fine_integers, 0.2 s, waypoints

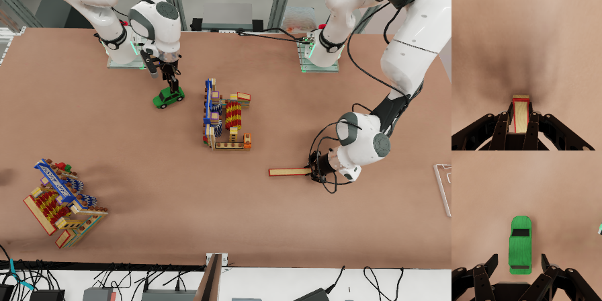R 247 -245 103, 12 -23 -97, -87 -49 1, 81. L 619 387 17, 0 -26 -97, 100 5 -1, 31. Camera 839 24 935, -32 0 -95, -1 100 0
24652,-24485,10340,25830,-15035,3322,8149,61892,38653,1719,20346,21336,-2739,3125

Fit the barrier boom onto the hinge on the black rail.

24657,-24478,10347,25830,-15036,3322,8208,61745,38645,3275,20353,21339,-2755,35
